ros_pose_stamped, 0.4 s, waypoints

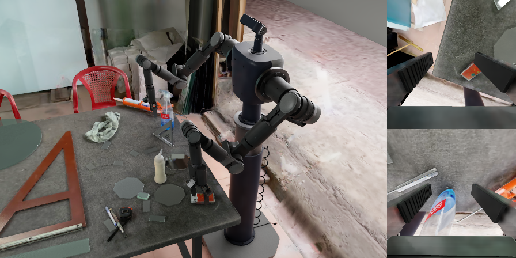R 445 -405 106, -7 2 -100, -1 -100 -2, 74. L 444 396 134, -7 6 -100, 37 -92 -9, 74. Camera 866 1474 1302, -28 -78 -56, -94 34 0
right_pose: {position: {x: 0.4451, y: -0.4055, z: 0.1064}, orientation: {x: -0.999, y: 0.002, z: 0.033, w: 0.012}}
right_gripper: {position: 0.0744}
left_pose: {position: {x: 0.4441, y: 0.3965, z: 0.1345}, orientation: {x: -0.981, y: -0.190, z: 0.028, w: 0.038}}
left_gripper: {position: 0.0739}

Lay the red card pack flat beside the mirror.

right_pose: {position: {x: 0.4442, y: -0.4034, z: 0.1063}, orientation: {x: -0.999, y: 0.002, z: 0.033, w: 0.013}}
left_pose: {position: {x: 0.3737, y: 0.2917, z: 0.0515}, orientation: {x: -0.984, y: 0.160, z: 0.073, w: 0.016}}
left_gripper: {position: 0.0746}
